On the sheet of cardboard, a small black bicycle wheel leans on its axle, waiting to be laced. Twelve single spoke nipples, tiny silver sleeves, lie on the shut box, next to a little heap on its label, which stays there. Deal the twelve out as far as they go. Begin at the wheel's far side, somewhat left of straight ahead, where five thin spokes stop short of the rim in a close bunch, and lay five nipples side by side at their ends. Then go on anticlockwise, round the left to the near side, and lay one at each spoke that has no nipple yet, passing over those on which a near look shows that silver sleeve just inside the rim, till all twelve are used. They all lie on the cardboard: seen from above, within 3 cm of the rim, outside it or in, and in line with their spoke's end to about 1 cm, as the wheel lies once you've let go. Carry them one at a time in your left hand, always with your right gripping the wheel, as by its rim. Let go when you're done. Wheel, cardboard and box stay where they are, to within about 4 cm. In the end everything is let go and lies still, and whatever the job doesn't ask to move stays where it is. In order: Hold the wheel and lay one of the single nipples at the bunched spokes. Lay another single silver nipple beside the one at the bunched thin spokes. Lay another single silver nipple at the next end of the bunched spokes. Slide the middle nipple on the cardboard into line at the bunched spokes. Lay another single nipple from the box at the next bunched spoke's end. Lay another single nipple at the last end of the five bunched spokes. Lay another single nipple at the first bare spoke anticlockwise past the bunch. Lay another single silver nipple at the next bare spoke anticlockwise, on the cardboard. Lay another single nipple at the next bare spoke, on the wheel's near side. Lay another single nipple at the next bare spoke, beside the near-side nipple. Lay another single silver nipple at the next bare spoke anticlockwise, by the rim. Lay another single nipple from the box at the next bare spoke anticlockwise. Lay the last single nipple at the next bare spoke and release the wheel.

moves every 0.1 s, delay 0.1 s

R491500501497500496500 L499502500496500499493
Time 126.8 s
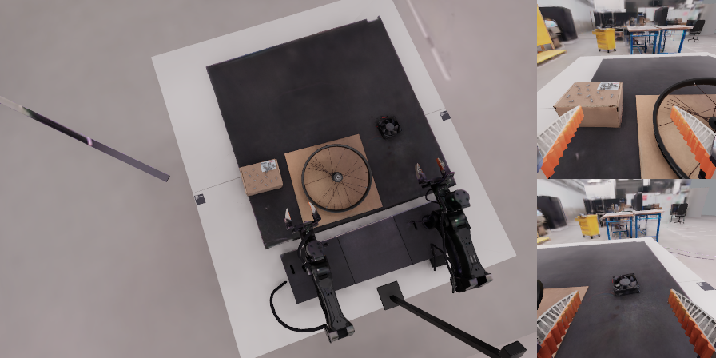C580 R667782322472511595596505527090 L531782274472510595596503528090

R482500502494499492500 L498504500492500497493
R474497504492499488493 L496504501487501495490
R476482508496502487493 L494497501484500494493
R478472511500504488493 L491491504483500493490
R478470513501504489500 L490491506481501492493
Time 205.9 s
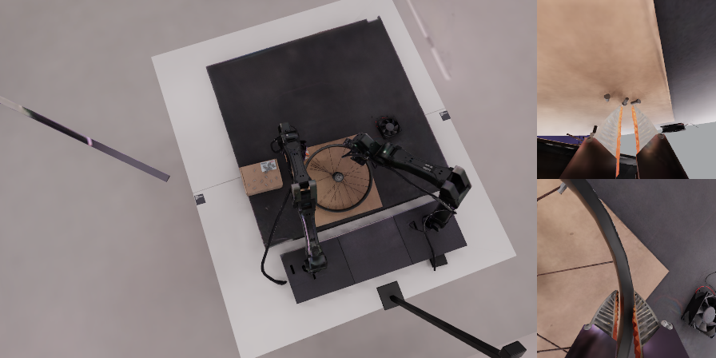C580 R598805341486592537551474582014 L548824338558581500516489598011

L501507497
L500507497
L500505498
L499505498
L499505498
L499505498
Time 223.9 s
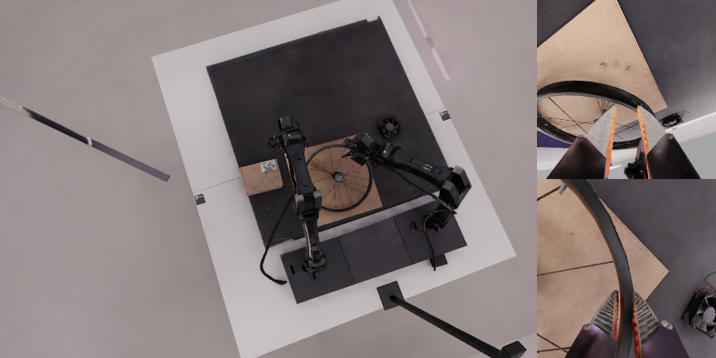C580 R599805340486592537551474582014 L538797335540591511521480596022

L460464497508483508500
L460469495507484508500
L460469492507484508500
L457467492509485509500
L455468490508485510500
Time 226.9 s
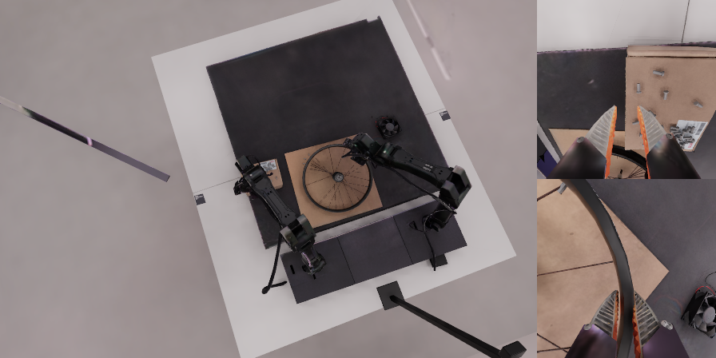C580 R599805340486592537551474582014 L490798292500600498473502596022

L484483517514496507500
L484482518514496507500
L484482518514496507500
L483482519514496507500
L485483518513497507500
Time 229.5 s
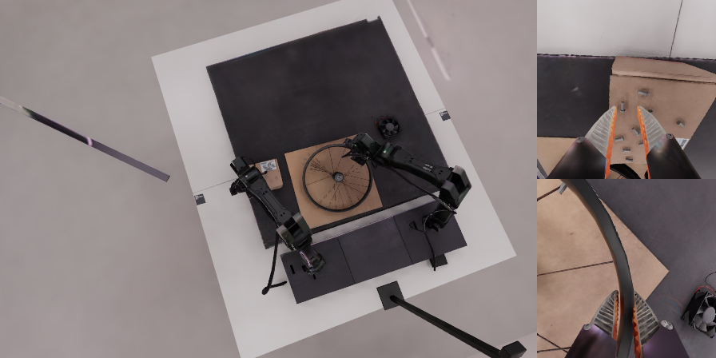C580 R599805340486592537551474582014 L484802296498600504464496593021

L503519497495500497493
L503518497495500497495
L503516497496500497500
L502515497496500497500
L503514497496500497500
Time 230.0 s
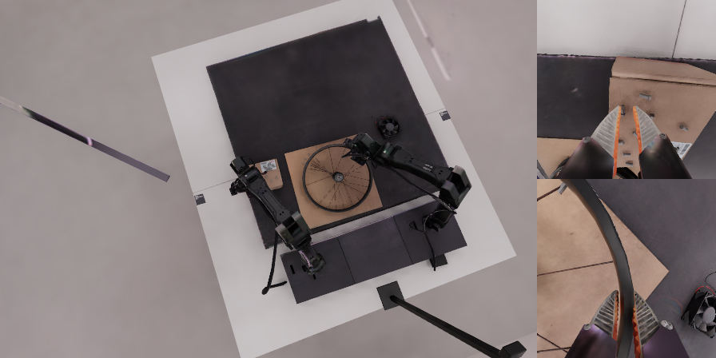C580 R599805340486592537551474582014 L484804296499600503464497593014

L503514497496500497500
L503514497496500497500
L503511497497500498500
L502506498
L502504498
L502504498
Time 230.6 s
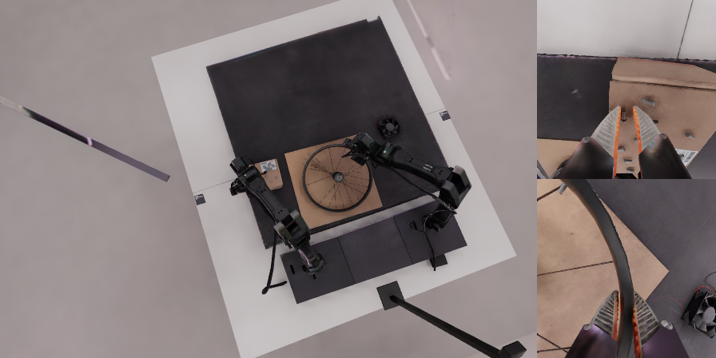C580 R599805340486592537551474582014 L484806295500600501464499593013

L502504498
L502504498
L502504498
L502504498
L502504498
L502504498
L501504498
L501504498
L502504498498501499495
L501504498498500499495
L502504497498500499495
L502503496
L502503496
L502504496
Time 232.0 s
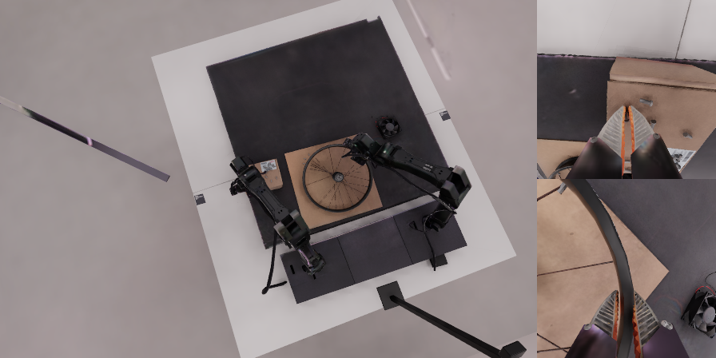C580 R599805340486592537551474582014 L484806296500600502463499593005

L502503496
L502503496
L501489498501501501500
L500475499504501504500
L507463500504503504496
L514450501504505504500
L524448509504509502500
L532445520506512501506
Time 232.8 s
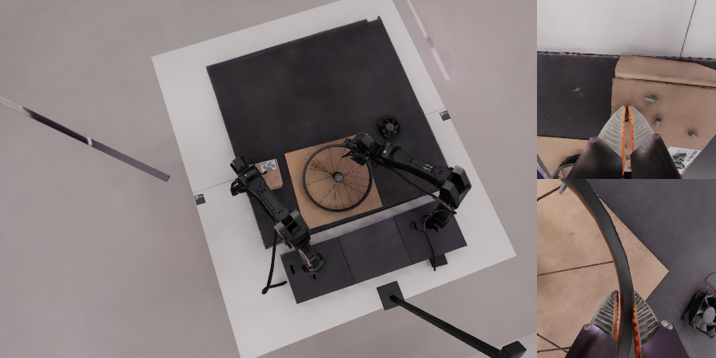C580 R599805340486592537551474582014 L486805295502600499464501593004

L526448523508512502500
L529455525509512500500
L530463525508513498500
L534466531509515497500
L527470526508513497500
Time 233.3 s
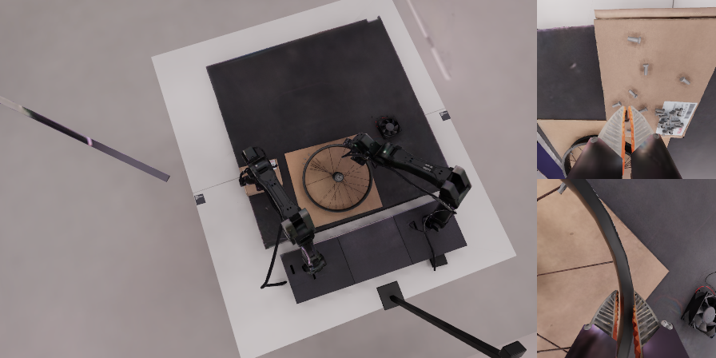C580 R599805340486592537551474582014 L497798303504600500476500597004

L529479525506513496500
L530485525505513495500
L534485531506515495500
L530483527507514496500
L532484527508515496500
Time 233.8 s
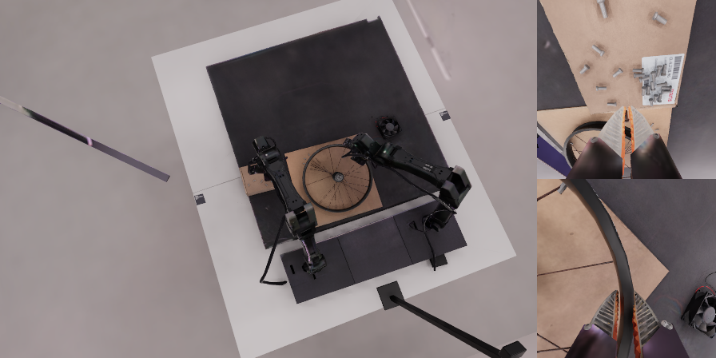C580 R599805340486592537551474582014 L507799313509600501489500599004

L532486526507515496500
L535488531508517496500
L530487527507515497500
L532489525507515496500
L532490526508515496500
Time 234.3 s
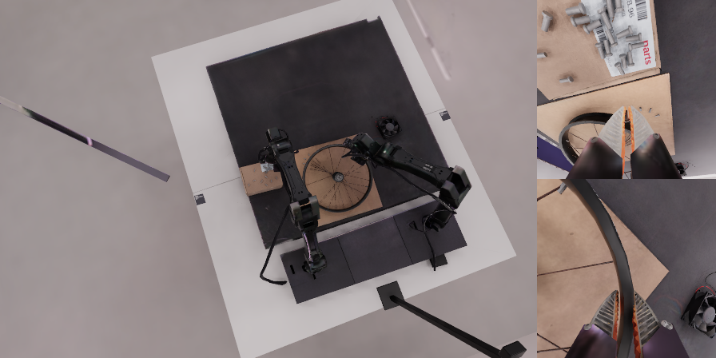C580 R599805340486592537551474582014 L519802322514599501505499600004

L535492529508517495500
L530490524508515496500
L531491523508515496500
L529491520508514495500
L528491522509514495500
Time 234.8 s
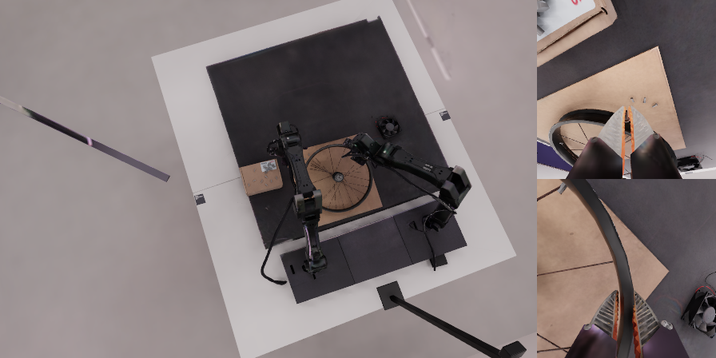C580 R599805340486592537551474582014 L530808329519598499519497598004

L525490520508513496500
L521489518508512496500
L517488516508510497500
L514487513507509497500
L513487512507508497500
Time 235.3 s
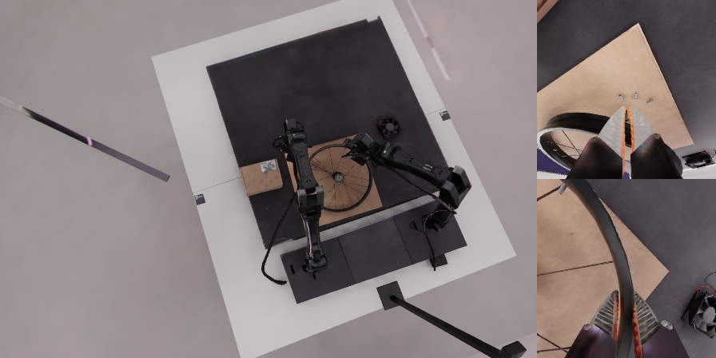C580 R599805340486592537551474582014 L536813333522598498529495596004

L513486513507508497500
L512485512507507497500
L511485512507507498500
L510486510506506498500
L509485510506506498500
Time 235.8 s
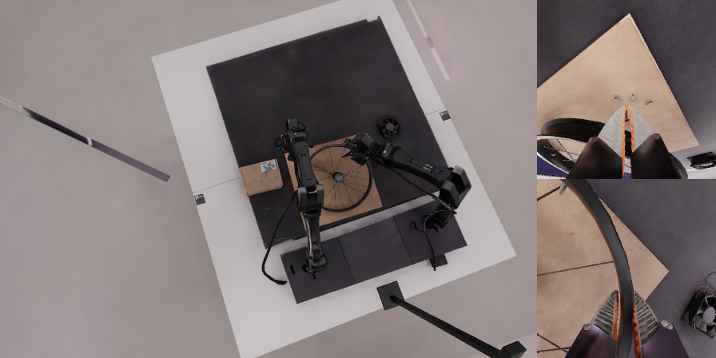C580 R599805340486592537551474582014 L539817334523597497532495594004

L507482510507505498500
L506480509507505498500
L506478509507505498500
L506478509507504498500
L506478509507504498500
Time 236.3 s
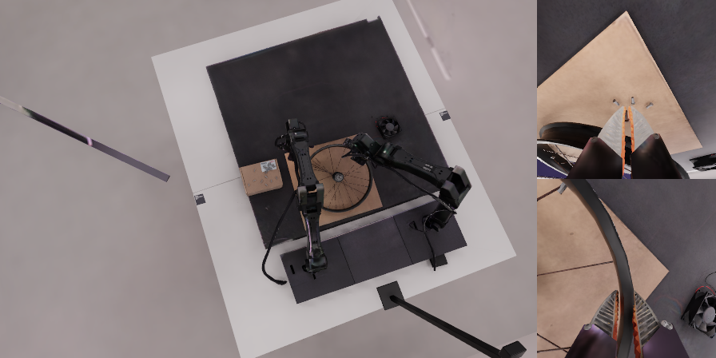C580 R599805340486592537551474582014 L539818335523597497534495594004

L506481507506504499500
L505484504504503499500
L503486502503502500500
L501487502
L499490501
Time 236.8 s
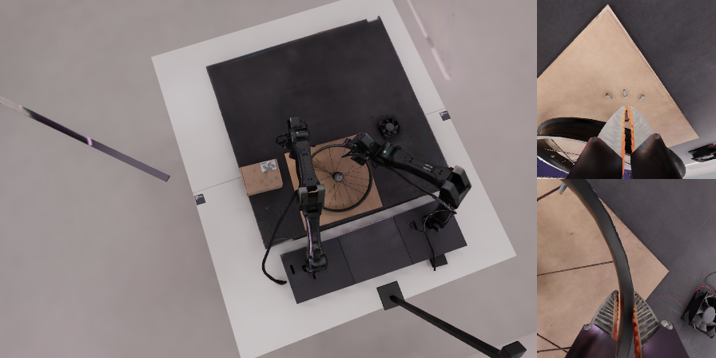C580 R599805340486592537551474582014 L541815337525597499537491592004

L499491501
L499491502
L499492502
L499494501
L499498501
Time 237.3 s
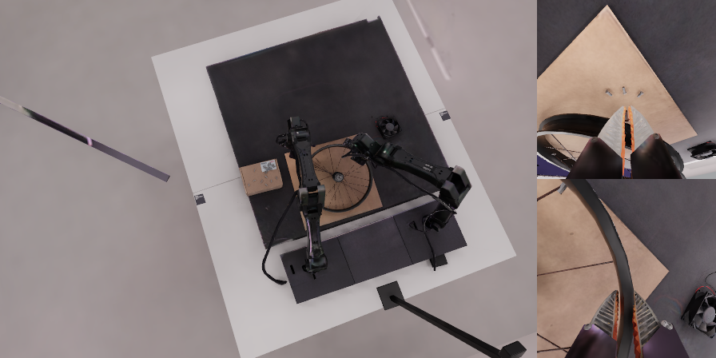C580 R599805340486592537551474582014 L541813337524597500538490592004

hold
L499502500
L499502500
L499502500
L499502500
L499502500
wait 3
L500509498498499500500
L501517496495499499500
L502526493493500499500
L502533491491500499500
L503538489490500498500
L503542488489500498500
L503541488489500498500
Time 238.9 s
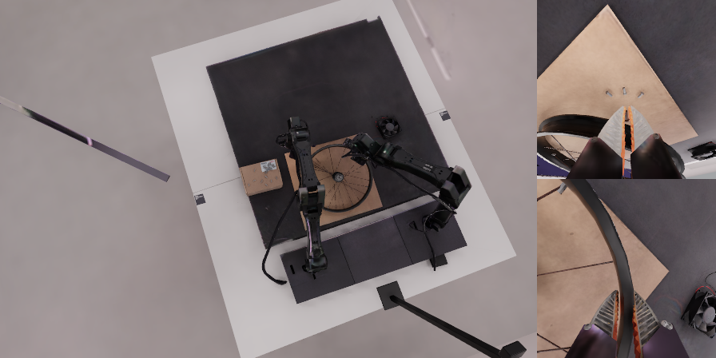C580 R599805340486592537551474582014 L541815337525597499538491592004

L503539488490500498500
L503536488490500499500
L503534488491500499500
L503535488491500499500
L503534488491500499500
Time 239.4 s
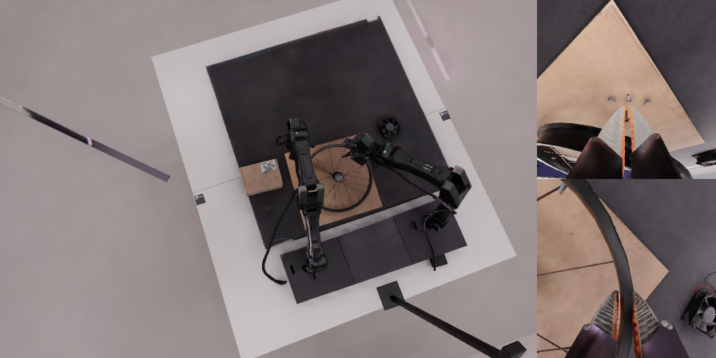C580 R599805340486592537551474582014 L541819336525597496537494593004

L503534489491500499500
L503535489491500499500
L503533490492500499500
L502529490493500499500
L502527491493500499500
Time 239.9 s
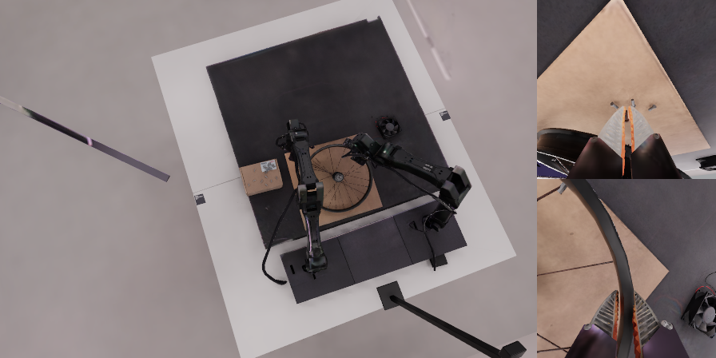C580 R599805340486592537551474582014 L541822335526596493537497593004

L502526491493500499500
L502525492494500499500
L502525492494500499500
L502522493494500499500
L502516495496500499500
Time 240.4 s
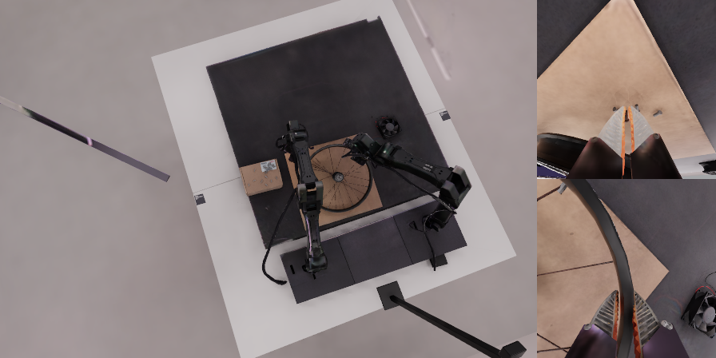C580 R599805340486592537551474582014 L541825333526596490537500593004

L501507498
L501504499
L501504499
L501504499
L501504499
L501504499
L501504499
L501504499
L501504499
L501504499
L501504499
L501504499499500500514
L501504499499500500508
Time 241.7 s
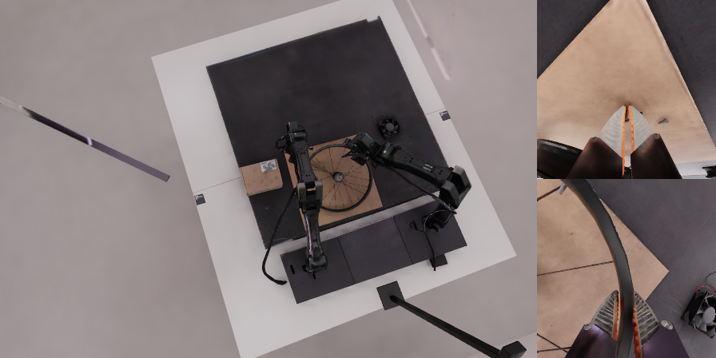C580 R599805340486592537551474582014 L541827332526596488537502593006

L501503500
L502504504
L502504503
L502504503
L502504503
L502496505503500500500
L501488507505500500500
L501478510507500501500
L500468513510500501500
L500457515513500501500
L499446517515500502500
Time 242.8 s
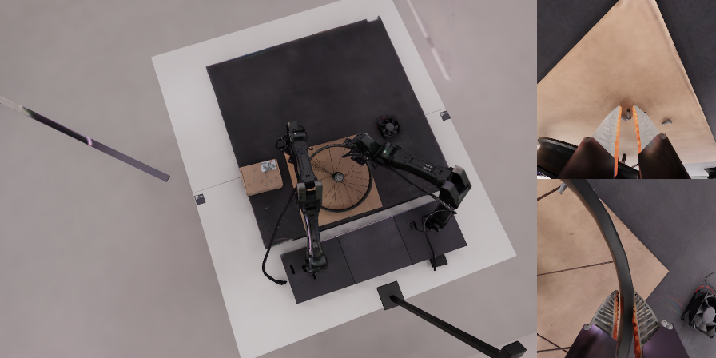C580 R599805340486592537551474582014 L541827332526596487537503593013

L495429518520506504500
L494430517519506504500
L489418516522511506500
L490431512519510506506
L482427505518509507506
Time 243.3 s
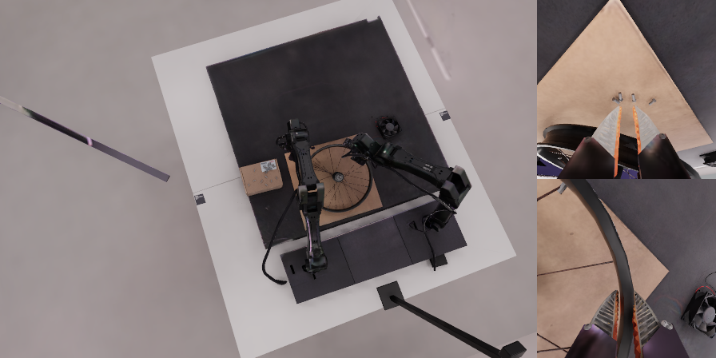C580 R599805340486592537551474582014 L541818334525597495542494591013

L474421497517507509500
L476430496514505509500
L468428489513502510500
L459430481511499511500
L464439481509499509500
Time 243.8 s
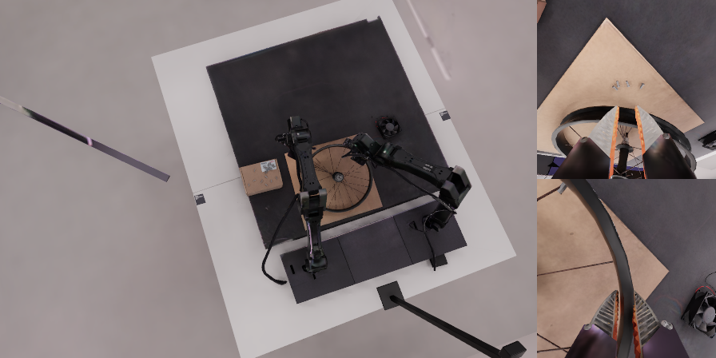C580 R599805340486592537551474582014 L538805335520598504549487586017

L459437478510499510500
L456437475510500511500
L451443471510502513500
L446445472510504514500
L453451477510504514500
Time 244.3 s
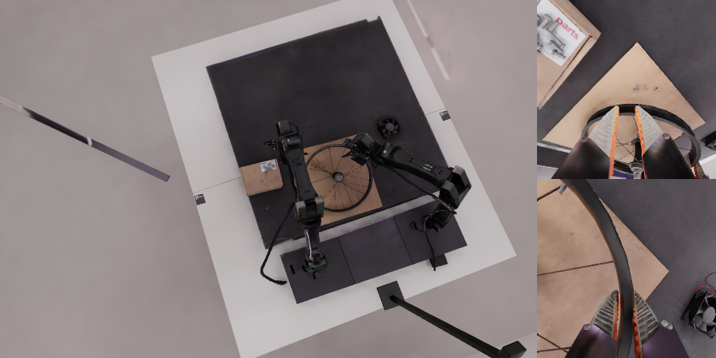C580 R599805340486592537551474582014 L524795327514599507548487587017

L454459482511506515500
L454467481510508515500
L455468485510508515500
L453469486511509516500
L456470487511509516500
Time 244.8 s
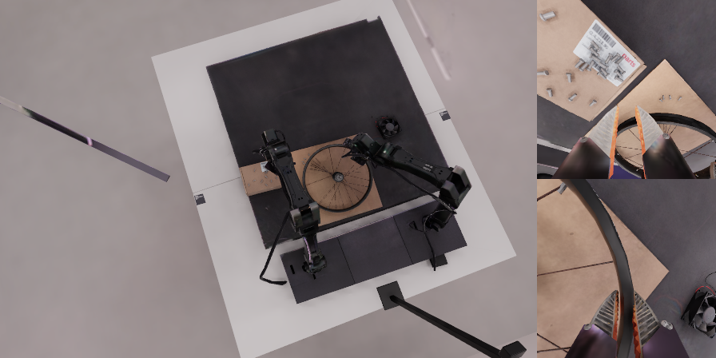C580 R599805340486592537551474582014 L511795319507600506555491583017

L461470487510509515500
L466470490510508514500
L471470491509508512500
L476471491508507511500
L479469494509506511500
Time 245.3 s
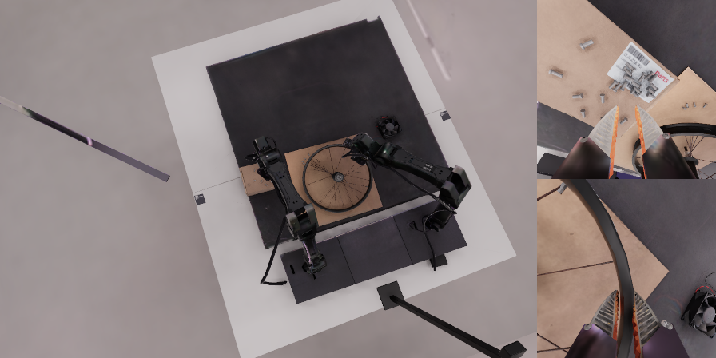C580 R599805340486592537551474582014 L503800313503600505563494578017

L482468494508504510500
L484466495508502509500
L484466494508501508500
L485468493507500508500
L485468492507500507500
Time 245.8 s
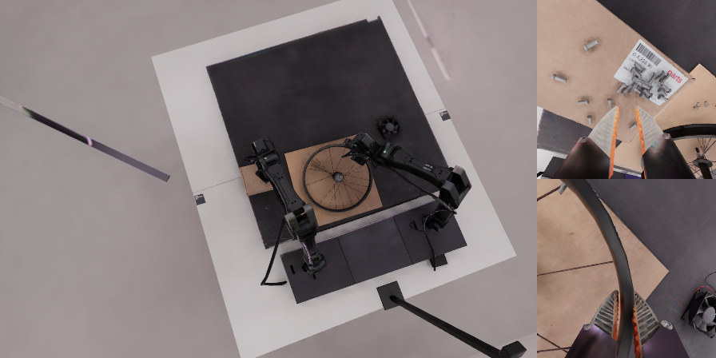C580 R599805340486592537551474582014 L502802311503600503566496575017

L485466495508500508500
L486464497508500508500
L486463499509499508500
L486462499509499508500
L486462499509499509500
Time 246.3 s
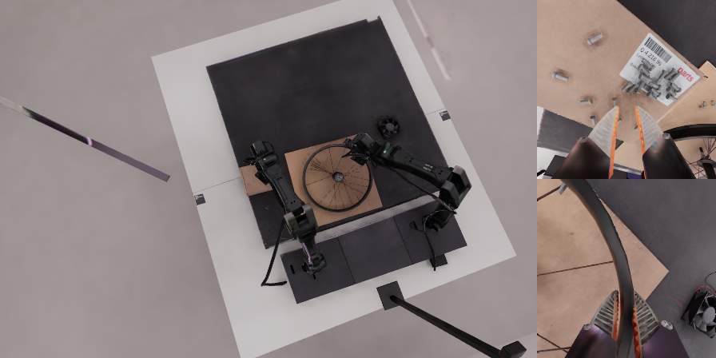C580 R599805340486592537551474582014 L502803310504600502566496575018

L486462499509499509500
L487464500508500508500
L491472500507500506500
L495483501504500504500
L498491502502500502500
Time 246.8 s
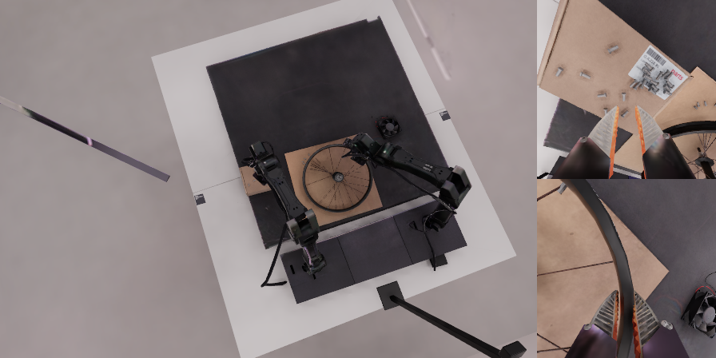C580 R599805340486592537551474582014 L498795309497600508566496575018

L500497502
L500498502
L501498502
L500498502
L501498502
L501498502
hold
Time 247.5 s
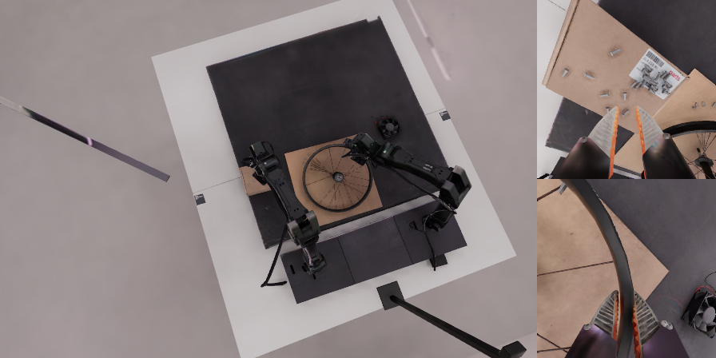C580 R599805340486592537551474582014 L498794309496600509566496575018

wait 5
L501511499497500498500
L502520498495500497500
L502521498495500497500
L503528497493500496500
L503532497492500495500
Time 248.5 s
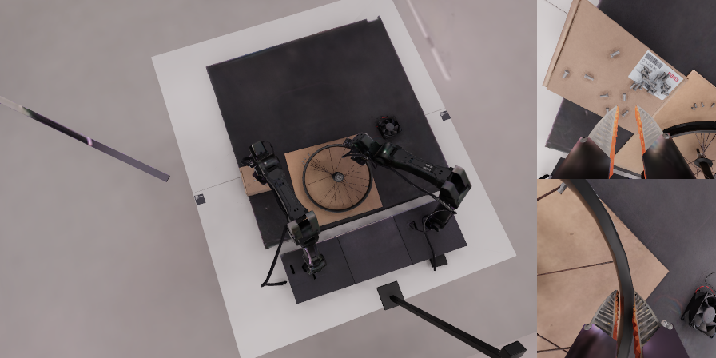C580 R599805340486592537551474582014 L498794310496599509566496575018

L503534496492500495500
L503531496493499495500
L503525496494500496500
L503524496494500496500
L504526496494500496500
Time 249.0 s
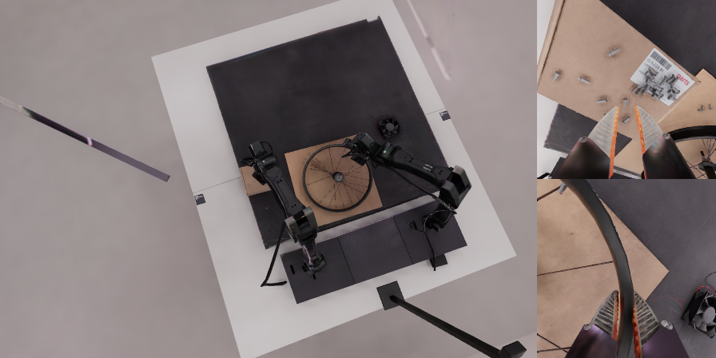C580 R599805340486592537551474582014 L498799309498600505566498575018

L504525496494500496500
L504525496494500496495
L503525496494500496495
L503525496494500496500
L503523496495500496500
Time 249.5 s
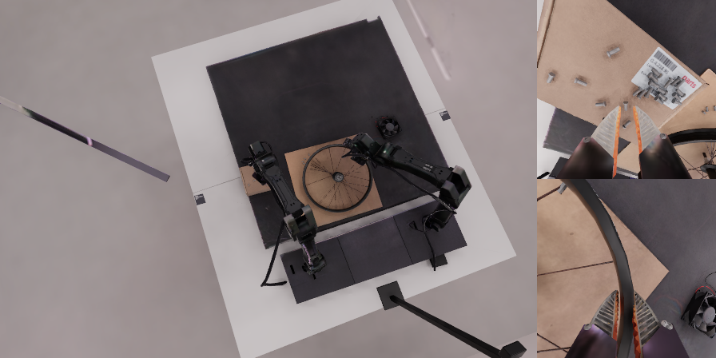C580 R599805340486592537551474582014 L498802309499600503566499575014

L503520496495500497500
L504518496496500497500
L504518497496500497500
L503518496496500497500
L503518496496500497500
L503517496496500497500
